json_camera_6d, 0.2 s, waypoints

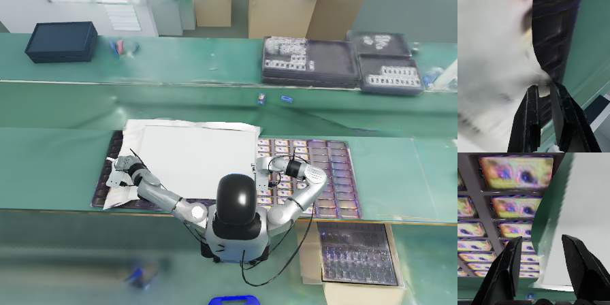R 135 81 1125, 2 21 98, -100 -3 2, 37. L -499 66 1140, -57 13 81, -79 -35 -50, 8. Camera 1089, 0 -46 -89
{"right": {"position": [0.135, 0.081, 1.125], "rotation": [-0.031, 0.976, -0.214, -0.999, -0.026, 0.022], "gripper": 0.037}, "left": {"position": [-0.499, 0.066, 1.140], "rotation": [-0.225, 0.927, -0.302, -0.789, -0.355, -0.501], "gripper": 0.008}}

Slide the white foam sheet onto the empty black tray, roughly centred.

{"right": {"position": [0.138, 0.075, 1.133], "rotation": [-0.021, 0.976, -0.216, -1.000, -0.018, 0.017], "gripper": 0.036}, "left": {"position": [-0.499, 0.066, 1.139], "rotation": [-0.225, 0.927, -0.302, -0.789, -0.355, -0.501], "gripper": 0.036}}
